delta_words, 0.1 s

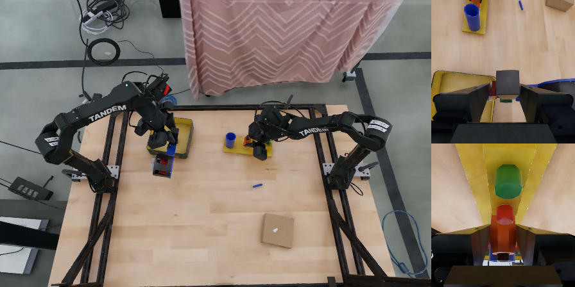R 132 967 473, -68 73 7, -9 0 -100, 29. L -151 821 426, 46 87 -19, -5 -20 -98, 40. Camera 1019, 0 90 43, 100 0 0

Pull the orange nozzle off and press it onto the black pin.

R down 6 tipaway 0 close 29 L up 1 away 5 tipnear 4 close 40
